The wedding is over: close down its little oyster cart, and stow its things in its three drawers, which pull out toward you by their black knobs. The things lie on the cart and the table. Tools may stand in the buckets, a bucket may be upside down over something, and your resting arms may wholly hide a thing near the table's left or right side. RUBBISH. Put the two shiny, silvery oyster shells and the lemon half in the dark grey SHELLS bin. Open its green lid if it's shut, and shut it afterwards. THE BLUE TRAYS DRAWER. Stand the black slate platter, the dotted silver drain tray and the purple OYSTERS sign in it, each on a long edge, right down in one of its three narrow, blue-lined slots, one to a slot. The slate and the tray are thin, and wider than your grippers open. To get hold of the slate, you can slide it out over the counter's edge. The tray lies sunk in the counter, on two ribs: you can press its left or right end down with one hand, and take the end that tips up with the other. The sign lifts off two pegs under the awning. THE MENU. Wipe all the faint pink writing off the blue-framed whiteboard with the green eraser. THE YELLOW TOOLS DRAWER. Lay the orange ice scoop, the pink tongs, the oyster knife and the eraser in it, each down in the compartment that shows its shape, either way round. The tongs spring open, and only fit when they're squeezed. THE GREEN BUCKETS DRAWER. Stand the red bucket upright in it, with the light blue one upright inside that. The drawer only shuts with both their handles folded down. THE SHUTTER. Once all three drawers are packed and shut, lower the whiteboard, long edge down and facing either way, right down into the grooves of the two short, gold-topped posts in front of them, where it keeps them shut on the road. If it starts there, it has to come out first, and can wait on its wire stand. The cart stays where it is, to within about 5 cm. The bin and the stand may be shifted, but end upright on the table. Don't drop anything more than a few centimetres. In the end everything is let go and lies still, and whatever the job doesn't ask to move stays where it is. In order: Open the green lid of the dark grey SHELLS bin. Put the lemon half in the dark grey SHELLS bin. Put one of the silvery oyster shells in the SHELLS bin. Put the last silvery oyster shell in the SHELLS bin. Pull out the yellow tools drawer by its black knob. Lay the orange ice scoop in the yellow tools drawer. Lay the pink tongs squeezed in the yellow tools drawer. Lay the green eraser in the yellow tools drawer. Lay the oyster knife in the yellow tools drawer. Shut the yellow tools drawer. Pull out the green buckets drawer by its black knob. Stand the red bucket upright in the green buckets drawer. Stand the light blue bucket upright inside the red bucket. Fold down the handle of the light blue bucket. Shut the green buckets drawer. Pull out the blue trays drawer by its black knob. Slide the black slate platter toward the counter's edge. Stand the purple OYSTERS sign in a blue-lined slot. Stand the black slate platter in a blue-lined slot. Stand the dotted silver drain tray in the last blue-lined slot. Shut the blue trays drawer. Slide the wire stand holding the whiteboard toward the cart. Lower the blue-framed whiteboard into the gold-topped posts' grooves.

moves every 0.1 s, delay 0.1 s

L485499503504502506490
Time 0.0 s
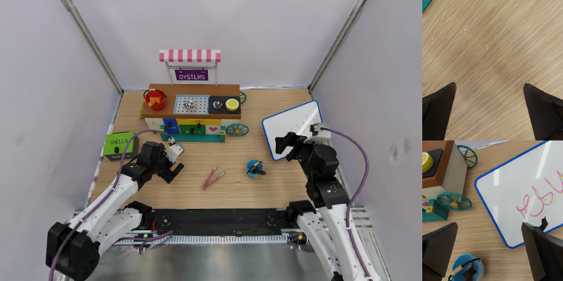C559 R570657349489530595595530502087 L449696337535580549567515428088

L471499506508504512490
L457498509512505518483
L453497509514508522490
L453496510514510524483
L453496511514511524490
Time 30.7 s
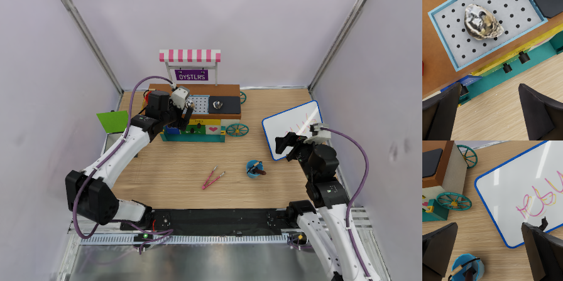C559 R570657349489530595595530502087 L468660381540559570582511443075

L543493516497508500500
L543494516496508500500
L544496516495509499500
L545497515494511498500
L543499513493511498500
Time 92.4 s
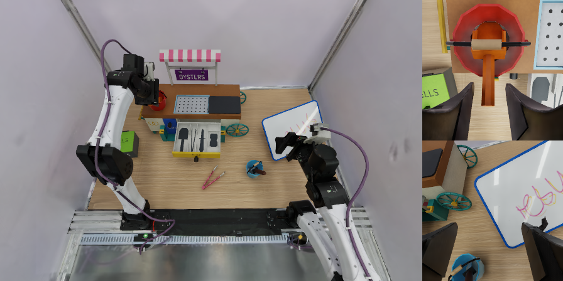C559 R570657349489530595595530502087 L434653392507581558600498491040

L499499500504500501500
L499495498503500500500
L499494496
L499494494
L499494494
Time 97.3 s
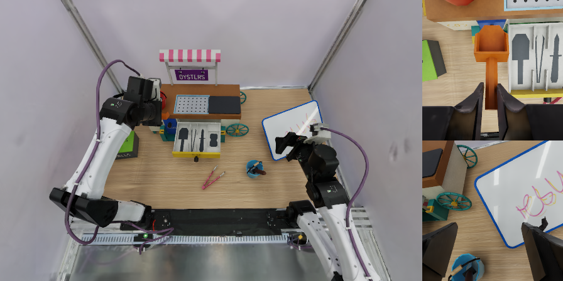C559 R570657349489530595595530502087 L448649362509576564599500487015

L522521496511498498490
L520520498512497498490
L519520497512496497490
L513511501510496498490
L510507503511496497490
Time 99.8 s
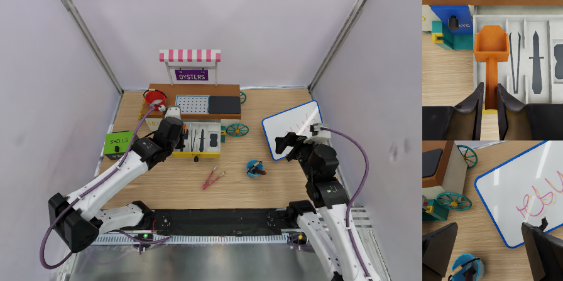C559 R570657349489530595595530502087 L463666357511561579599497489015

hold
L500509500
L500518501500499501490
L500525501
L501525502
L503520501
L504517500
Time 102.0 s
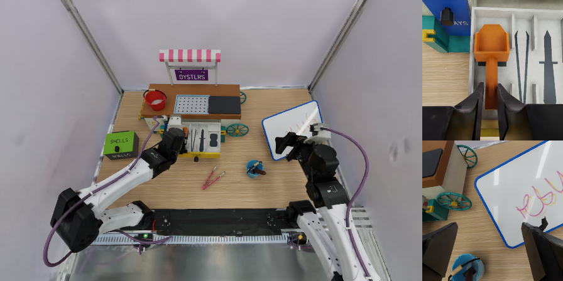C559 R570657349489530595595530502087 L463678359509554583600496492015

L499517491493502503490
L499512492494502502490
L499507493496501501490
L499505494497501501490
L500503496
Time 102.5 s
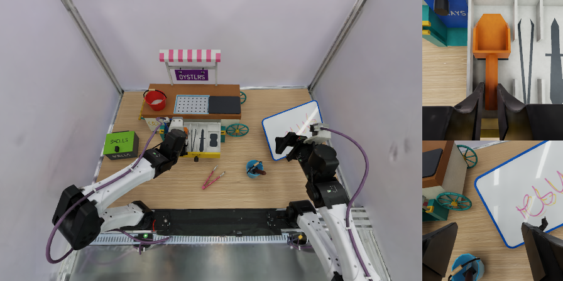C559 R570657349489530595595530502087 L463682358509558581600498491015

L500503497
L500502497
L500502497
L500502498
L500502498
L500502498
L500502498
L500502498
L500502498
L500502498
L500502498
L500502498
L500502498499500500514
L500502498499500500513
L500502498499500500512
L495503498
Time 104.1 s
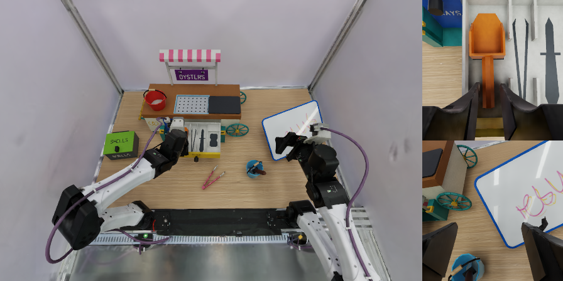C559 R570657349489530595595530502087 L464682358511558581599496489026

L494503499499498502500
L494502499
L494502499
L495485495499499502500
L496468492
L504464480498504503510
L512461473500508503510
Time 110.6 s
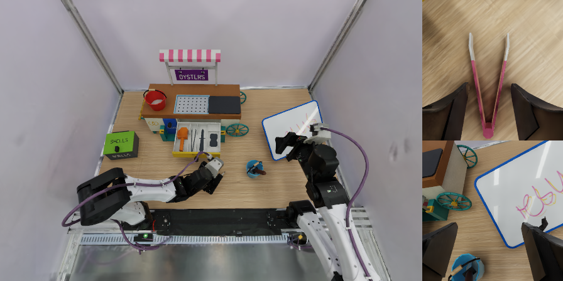C559 R570657349489530595595530502087 L498708327556563553570497429054

L496505499501502501495
L496505498500501501490
L497504499500501501490
L499502500500500500490
L500501500500500500490
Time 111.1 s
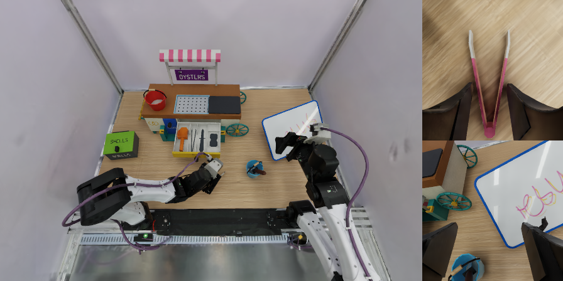C559 R570657349489530595595530502087 L498709326557563553569498428040

L499502500500500500490
L499501500500500501490
L499501499500500501490
L499501499499500501490
L499501499499500501490
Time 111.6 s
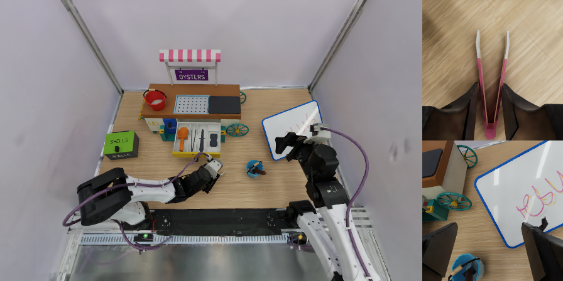C559 R570657349489530595595530502087 L498709327557563553569498428024

L499501499499500501490
L499501499499500501490
L499501499499500501491
L499501500500500501493
L499501500500500501495
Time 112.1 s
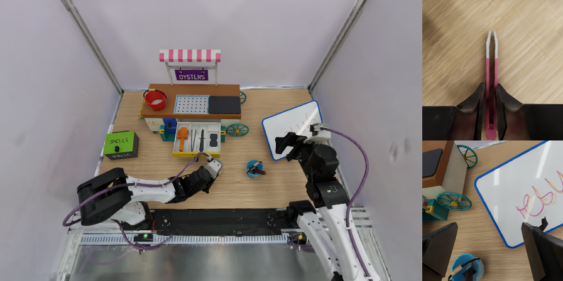C559 R570657349489530595595530502087 L498709326557563553569498427013

L499501500500500501495
L499501500500500501495
L499490500500500501505
L499478499
L498467499
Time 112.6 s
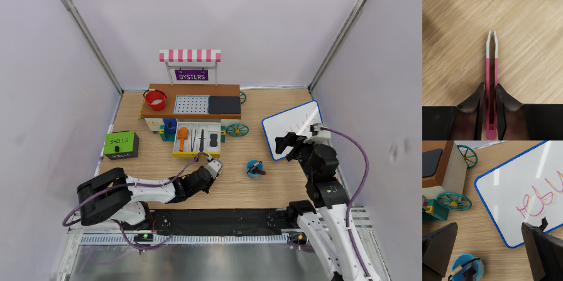C559 R570657349489530595595530502087 L497709326557564552569498427013

L501458500
L504464503501499497500
L504477503
L502489501
L503492501
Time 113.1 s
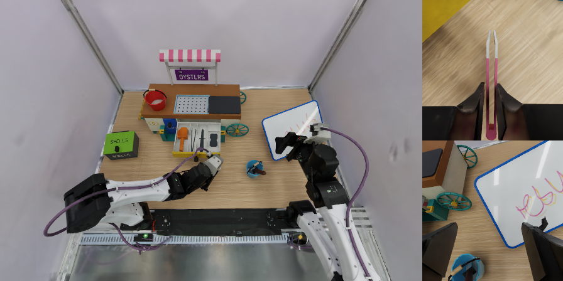C559 R570657349489530595595530502087 L496701326555566551569499428013

L506489503502500496500
L508487504503499495500
L508487504503500495500
L508487504503500495500
L507488505502499495500
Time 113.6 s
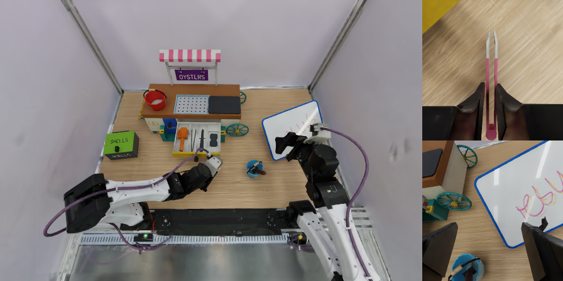C559 R570657349489530595595530502087 L496701326554566551569499428013

L506491504502499496500
L504496502
L502499501
hold
L498502501
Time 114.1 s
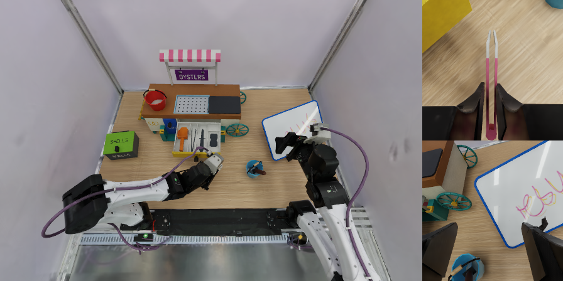C559 R570657349489530595595530502087 L498698327557563553569498428013

L498502500
L498503499
L498502499
L498503499
L498503499
L499502499
L499503499
L495484487499495499500
L491465474500491497500
L487445471499487496500
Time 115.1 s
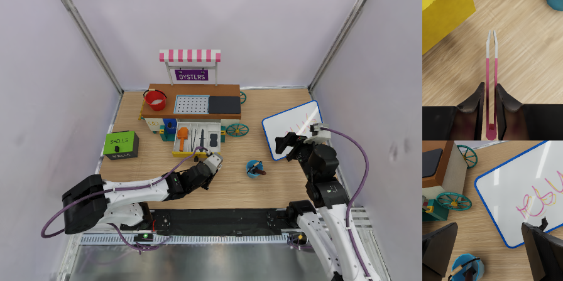C559 R570657349489530595595530502087 L497697326556563554571498430013

L485432476499485496500
L475438501496481501500
L466451516494481508500
L462474529493482512500
L463488536493484513500
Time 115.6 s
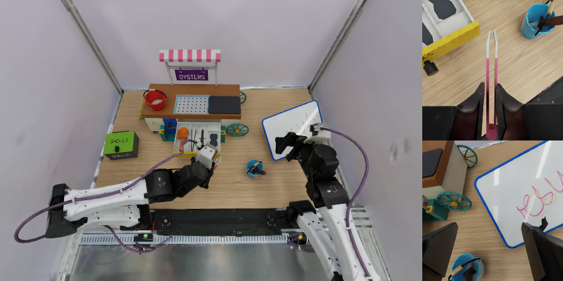C559 R570657349489530595595530502087 L496668323554556563580488442013

L467500537493486513500
L478507521493493511500
L484507521494495508500
L487507524495495507500
L486507535495492507500
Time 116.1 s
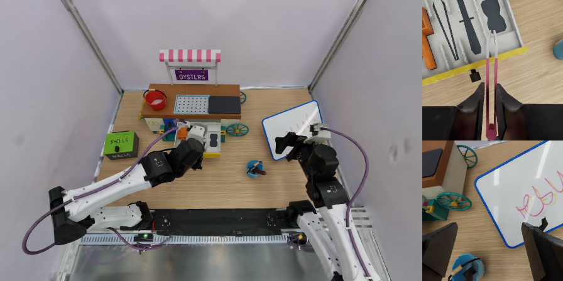C559 R570657349489530595595530502087 L486665337536563569591492460013

L489506527496495506500
L490509526496495505500
L490511527497494504500
L490513533497492503500
L492511529498493502500
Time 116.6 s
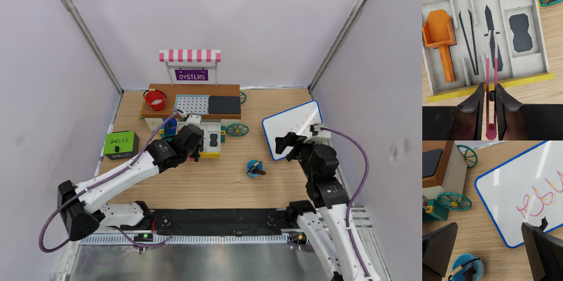C559 R570657349489530595595530502087 L479669350520567571597496476013

L496508525499495501500
L499504522500496500500
L499504522500496500500
L497505520500496500500
L498505516500496500500
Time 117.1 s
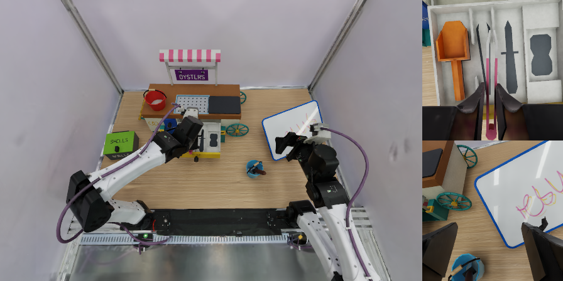C559 R570657349489530595595530502087 L477672358514568572599497484013

L499503514500497500500
L500502513500497500500
L499502513500497500500
L499502512501497500500
L498502512501497500500
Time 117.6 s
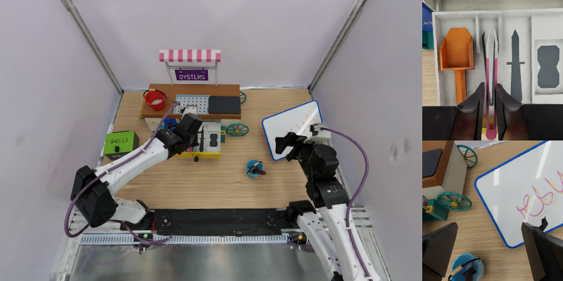C559 R570657349489530595595530502087 L476674362511569572599497488013

L499501510
L499501508
L500500506
L500499504
L500500504
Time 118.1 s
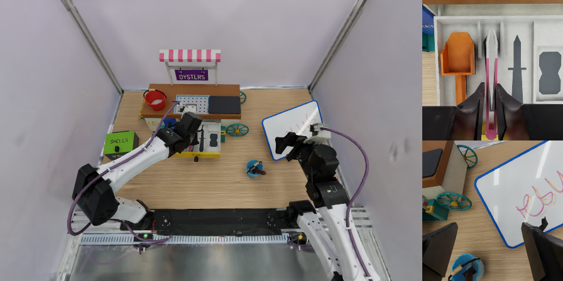C559 R570657349489530595595530502087 L475675363510568572599497489013

L500500504
L500500504
L499499503
hold
hold
hold
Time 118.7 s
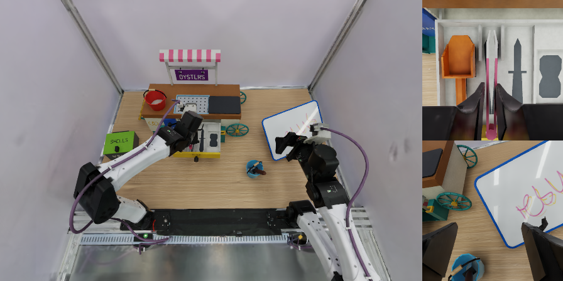C559 R570657349489530595595530502087 L475675365509568573599497490013

hold
L500507499
L500512499500499500500
L500516500
L499518498
L498522496497499502500
L498522495497499502500
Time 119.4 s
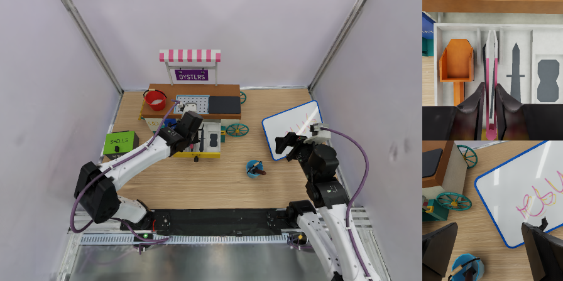C559 R570657349489530595595530502087 L476675366509567574600496491013

L498522495498499502500
L497522494
L497522495
L497520495
L498517495
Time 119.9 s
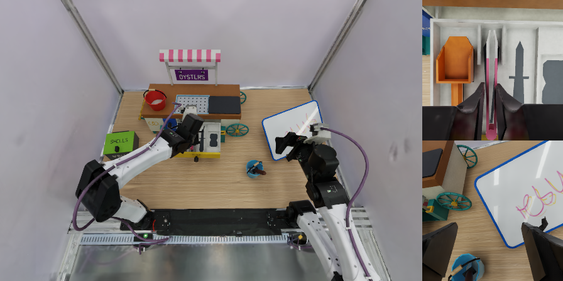C559 R570657349489530595595530502087 L476679366508567574600497492013

L498515494
L498513494
L497513494497500502500
L497514494497500502500
L497512494497500502500
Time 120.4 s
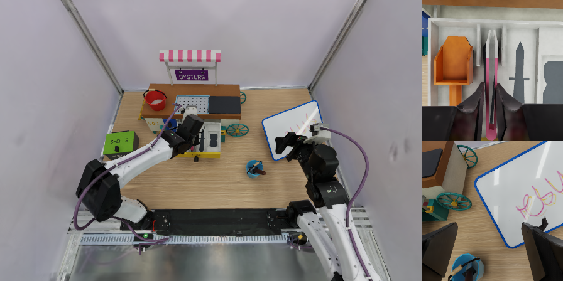C559 R570657349489530595595530502087 L476680366508567574600497493013

L498508496
L499503498
L499502498
L499502498
L499502498
L499502498
L499502498
L499502498
L499502498
L499502498
L499502498
L499502499
R512509495493501499494 L499502499499500500514
R523518490487503499494 L499502499
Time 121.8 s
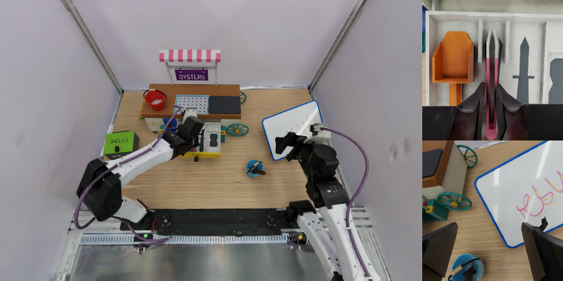C559 R570658349489530595595530501086 L475683365507568573600498493014

R527521488484503498495 L500501499499500500496
R525523485481500498493 L502498501
R522524484480497498493 L502498501
R518522484481496499495 L502498501500501499509
R520524483480496499493 L502498501500501499518
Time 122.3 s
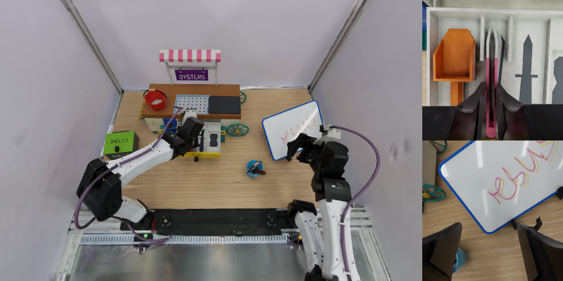C559 R584666346500548588595527485076 L474683365506568573600498493014

R519524482480495499494 L502498500500501499516
R517520484482496499495 L502498500500501500506
R521522483481497499493 L502486500
R522522482481497499494 L502473499
R520518484483497499500 L502468500
